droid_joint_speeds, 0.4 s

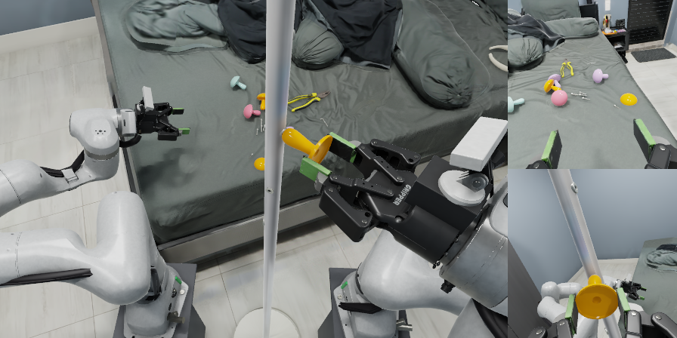R joints 59 -94 23 -140 -5 132 39, -51 -72 775, 62 79 -4, 77 -61 -18, 51. L joints 106 78 -77 -145 9 150 94, 500 256 193, 32 -90 -31, -94 -34 2, 88. Camera -313 -7 1138, 55 3 -83, 4 -100 -1

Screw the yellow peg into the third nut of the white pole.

[-0.04, -0.01, 0.00, 0.00, 0.05, 0.00, -0.02, 0.89, 0.00, 0.00, 0.00, 0.00, 0.00, 0.00, 0.00, 0.00]
